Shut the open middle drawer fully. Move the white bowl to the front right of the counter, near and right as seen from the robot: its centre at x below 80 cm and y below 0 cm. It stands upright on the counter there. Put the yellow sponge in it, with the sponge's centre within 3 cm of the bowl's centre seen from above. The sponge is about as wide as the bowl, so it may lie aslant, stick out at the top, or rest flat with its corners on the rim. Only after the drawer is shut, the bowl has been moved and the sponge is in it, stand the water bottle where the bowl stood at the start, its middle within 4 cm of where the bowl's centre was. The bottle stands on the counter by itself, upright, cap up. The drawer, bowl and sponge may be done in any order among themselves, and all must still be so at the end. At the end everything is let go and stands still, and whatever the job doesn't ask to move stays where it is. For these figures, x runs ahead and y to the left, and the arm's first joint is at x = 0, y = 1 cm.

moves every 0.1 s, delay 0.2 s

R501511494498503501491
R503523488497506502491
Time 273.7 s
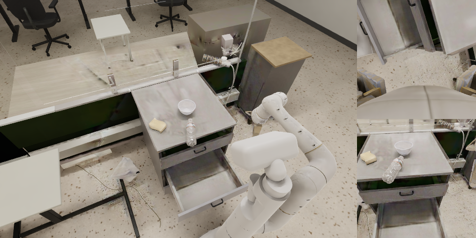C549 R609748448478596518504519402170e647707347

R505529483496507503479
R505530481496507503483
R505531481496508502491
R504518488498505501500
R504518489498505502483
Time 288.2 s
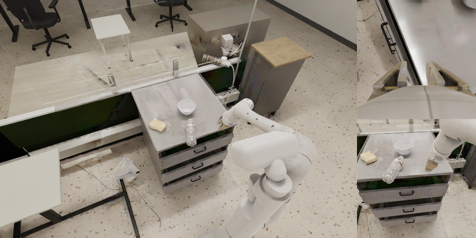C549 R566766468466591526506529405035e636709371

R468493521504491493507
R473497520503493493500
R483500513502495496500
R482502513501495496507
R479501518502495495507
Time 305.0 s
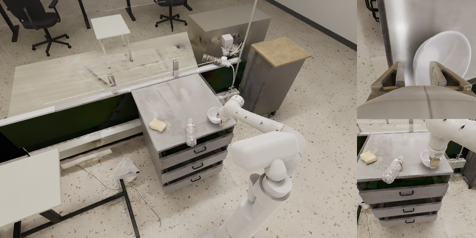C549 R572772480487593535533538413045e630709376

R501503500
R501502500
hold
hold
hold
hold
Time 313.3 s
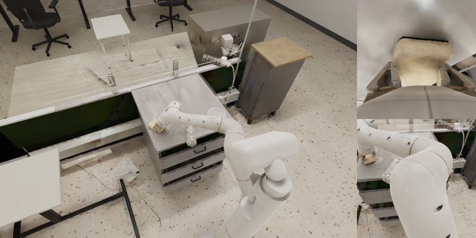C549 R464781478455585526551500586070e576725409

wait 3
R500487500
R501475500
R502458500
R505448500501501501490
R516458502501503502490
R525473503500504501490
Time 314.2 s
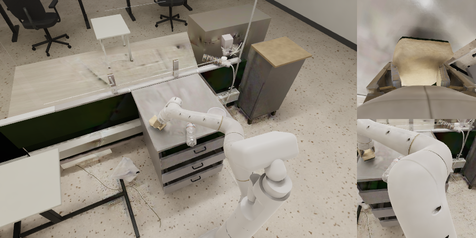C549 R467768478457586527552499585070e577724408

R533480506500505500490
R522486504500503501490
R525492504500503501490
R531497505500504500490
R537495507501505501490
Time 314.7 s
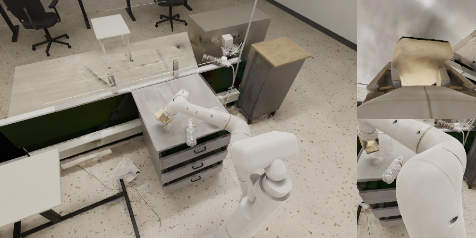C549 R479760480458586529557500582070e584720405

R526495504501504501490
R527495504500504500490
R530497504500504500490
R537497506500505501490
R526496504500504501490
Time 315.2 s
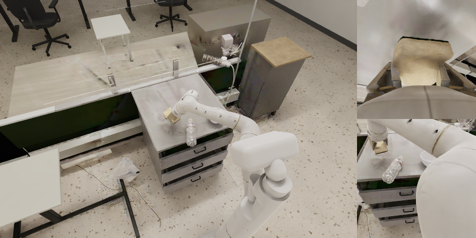C549 R494759482460586533563499578070e595717401

R526496504500504501490
R531498504500504500490
R538496507500505500490
R526496504500504501490
R525497504501504501490
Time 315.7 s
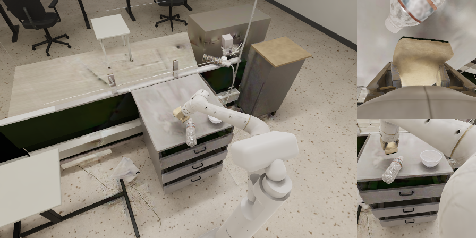C549 R510758485463586536569500573070e605715397

R531498504500504500490
R538496506500505500490
R527497505500504501490
R526497505501504501490
R531498505500505500490
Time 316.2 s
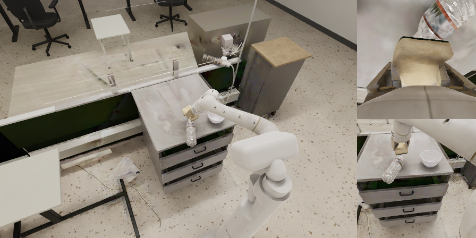C549 R525758487465586538574500567070e614713392

R538497506500505500490
R527497504500504501490
R527497505501504501490
R531498505500504500490
R538497506500505500490
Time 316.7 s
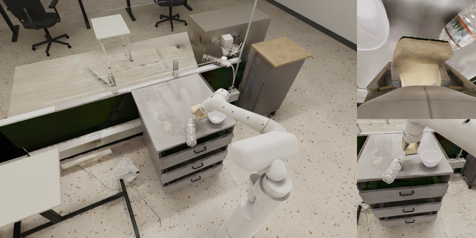C549 R539758489468585541578500562070e621712387

R527497504500504500490
R526497504501504501490
R527498504500504501490
R530498505500504500490
R523498504500503500490
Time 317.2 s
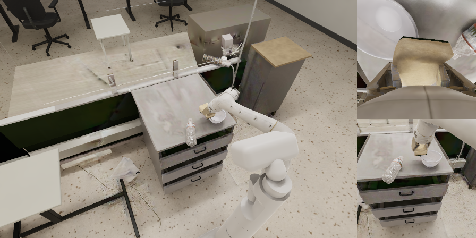C549 R554757491471585543583500556070e626711383

R516498502
R513498502500502500490
R512499502
R511499502500502500490
R509498501
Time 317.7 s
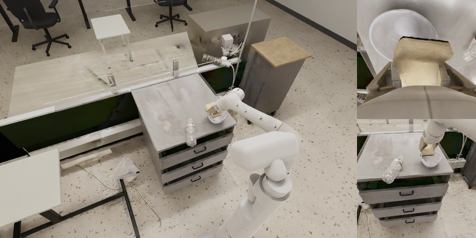C549 R562757493473586544585500553070e629711381

R507498501
R506498501501501501490
R506499501
R506499501
R505498501500501500490
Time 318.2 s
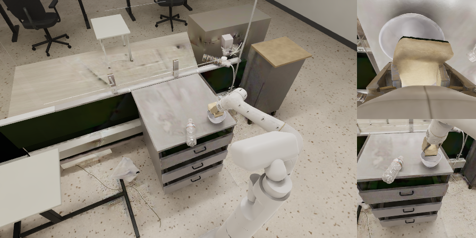C549 R566757493473585545586500551069e630711380

R503498500
R501498500
R500498500
R500498500
R500498500
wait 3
R500505501500500500507
R500510501
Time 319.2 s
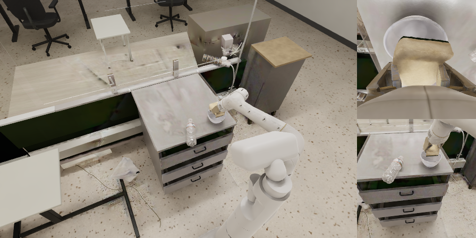C549 R567757493474585545586500551069e631711379

R500513500
R500509499
R500508500
R500508500
R499509500
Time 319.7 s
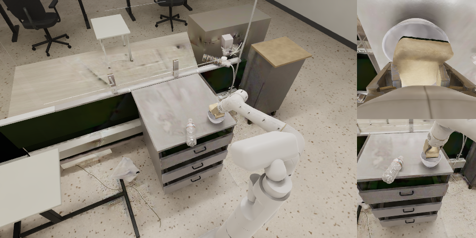C549 R567760493474585545586500550070e631711379

R499508500
R500508500
R500508500
R500507500
R499505500500501500536
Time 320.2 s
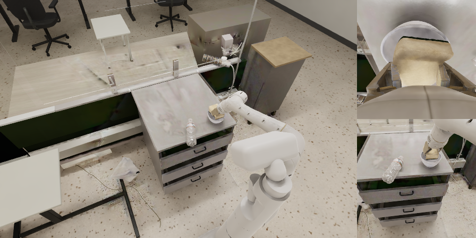C549 R567763493474585545586500550070e631711379

R500504500500501500536
R499502499500500500524
R499501499500499500506
hold
hold
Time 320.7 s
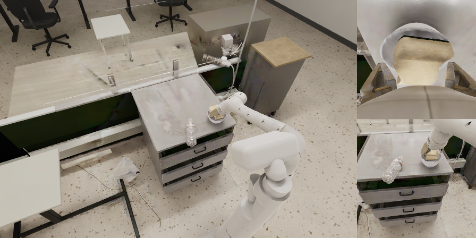C549 R567764494474585546587500550105e632711379

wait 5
R502490496
R505479492
R503463485498501500500
R500456480496503501500
R484471480493505502500
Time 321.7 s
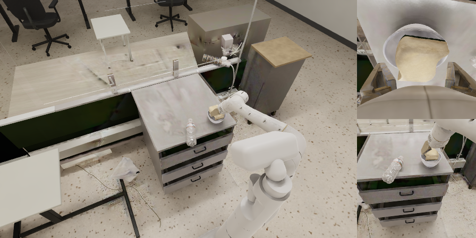C549 R569757490475587543587500550105e631710378

R472491481489507501500
R472500486490505501500
R472504488490505501506
R471506486488507501506
R472506488489505500500
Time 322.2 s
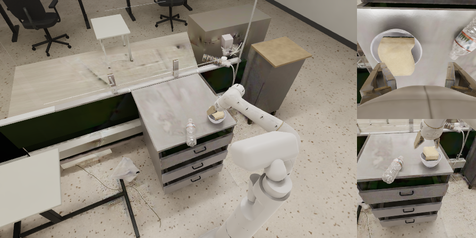C549 R560750480477592531592510538107e626710382

R473506488489505500500
R470507486488507501500
R472507488490505501500
R473507488489505500506
R470506486487507500506
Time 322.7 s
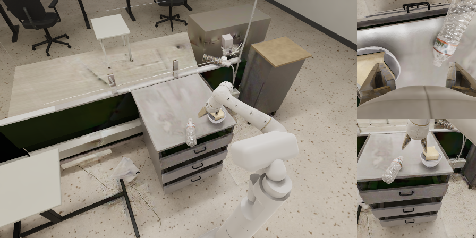C549 R545754473478596514595518525110e616712390

R472507488490506501500
R476507490491505501500e478500507
R479504490491505500500e479500506
R478504490493504500500
R483504492494503500500
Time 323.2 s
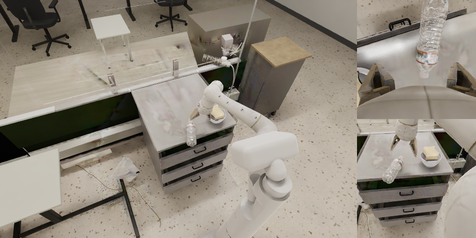C549 R533756467477597498597523510115e607714396

R490502496496502500500
R491502497497502500505
R492502497497502500505
R492502497497501500500e488497499
R494502497497501500500e489496497
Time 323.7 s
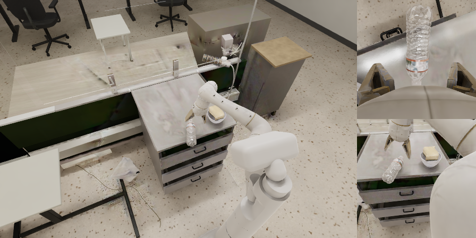C549 R527757464476597491597524504119e601715398

R494500497498501500500
R495499498499502500500
R495500498499502500500
R495501497498501500500
R496501498
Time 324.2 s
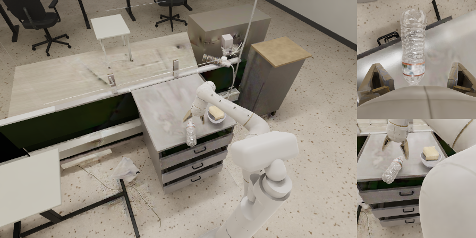C549 R525758462475596488597525500119e598714398

R498501500
Re494498497
Re495498497
R498499499
R500499500
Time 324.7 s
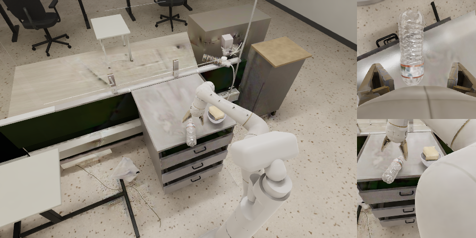C549 R523759462475596487597525499119e597714398

hold
hold
hold
hold
hold
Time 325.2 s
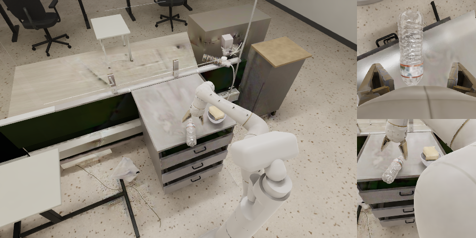C549 R524758462475596487597525499119e597714398

hold
R499509499
R498518499
R498525498
R499526499
R500517499
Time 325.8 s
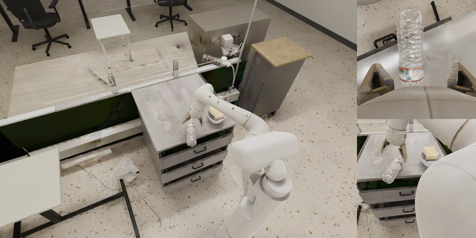C549 R522765462475596487597525499119e597713397

R501514499
R500515499
R500515499
R500511500
R500509500500500499496
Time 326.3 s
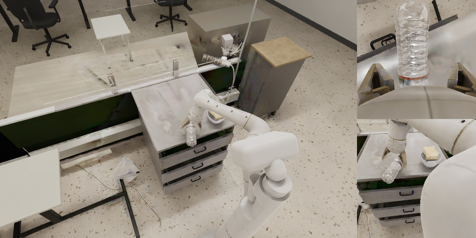C549 R522774461475596487597525499119e599713397

R500509500e497498498
R499508500
R499505499
R500505500
R500505500
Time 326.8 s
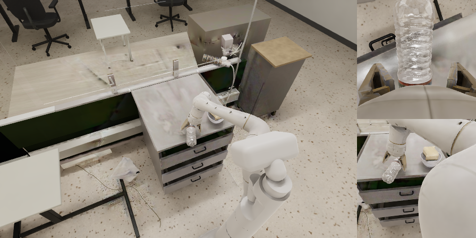C549 R522777461476596487597524499117e598713397

R500505500
R500505500
R500503500500500500460
R500501500500500500460
R500501501500500500460
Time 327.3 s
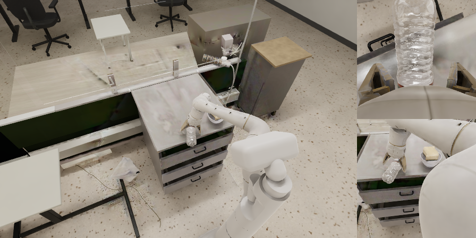C549 R521779460476596487597524499103e598713397

R501501501500500500460
R500501501500500500460
R500501500500500500460
R500501500500500500460
R500501500500500500460
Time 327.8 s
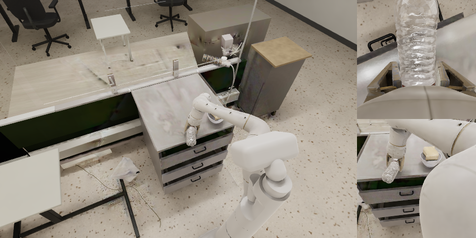C549 R521779460476596487597524499066e599713397

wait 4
R500489500
R500477500
R498466508506500501490
R497463513511500501490
R497471518516500501490
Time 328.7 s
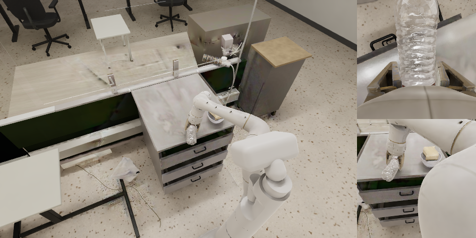C549 R522772462477597490597524500066e599713396

R496481521519500501490
R496487521519500501490
R496488520518499501490
R497490520518500500490
R496490520519500500490
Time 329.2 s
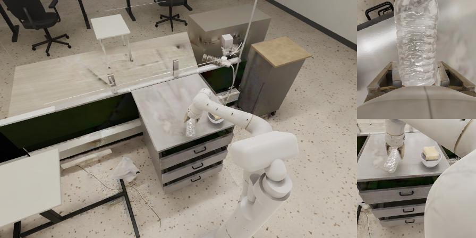C549 R521764474477595521597522507066e602710392

R495490519519499500490
R496490519519500501490
R497490520518500501490
R497490520518499500490
R496490521519500500490
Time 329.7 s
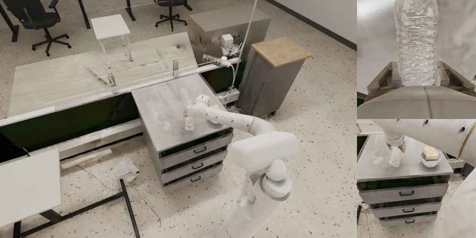C549 R519761486478582553597518514066e606709389

R496491520519500500490
R496491520518500500490
R497491520518500500490
R497492521519500500490
R497493521519500500490
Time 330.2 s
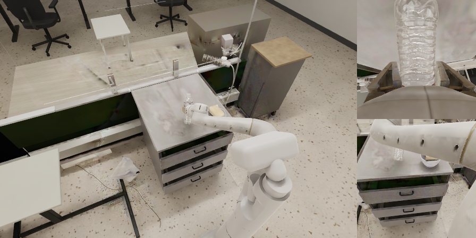C549 R518756499479559578598511518066e607708388

R496494521518500499490
R497495519516500499490
R499499512510500500490
R500499511508500500490
R499496512509500500490
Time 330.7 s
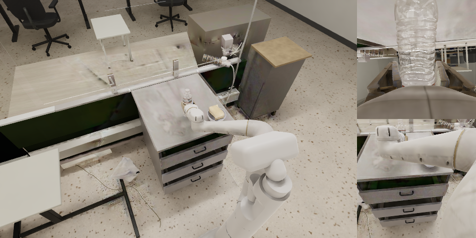C549 R517753508479533592598505521065e604709390

R499498511508500500490
R501499509507501500490
R502499507505501500490
R502499506503501500490
R502498506503501500490
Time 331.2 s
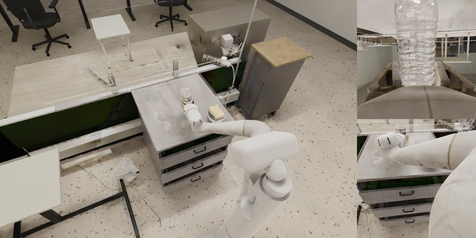C549 R516751513478520596598502522065e601710392

R501497506504501500490
R501497506504500500490
R502498506504500500490
R502499504503501500490
R502499502
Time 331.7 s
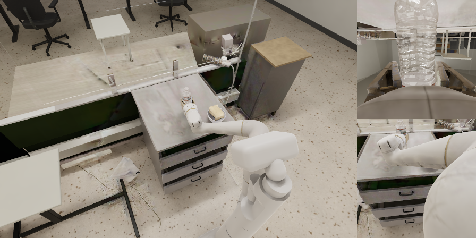C549 R516751515478514597598500522065e599710393

R501499501
R501498501
R501498501
R501498501
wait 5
R500505500500500500507
R500509500
R500509500
